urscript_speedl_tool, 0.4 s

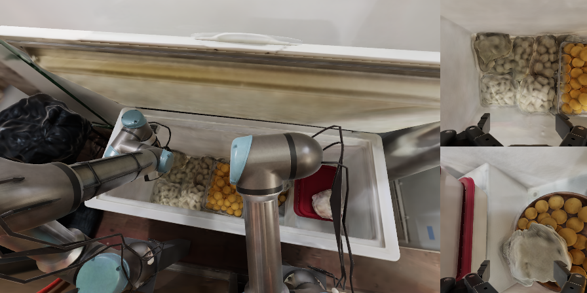R 196 1099 273, 54 80 -25, -80 58 14, 84. L -352 884 305, -2 99 -14, 99 0 -17, 87. Camera 1456, -6 92 38, 100 7 0

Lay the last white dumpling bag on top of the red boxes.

speedl(in_tool([-0.013, 0.018, 0.028, -0.01, -0.02, 0.00]), a=5) # right
rq_move(10) # right
speedl(in_tool([0.000, 0.000, 0.000, 0.00, 0.00, 0.00]), a=5) # left
rq_move(1) # left
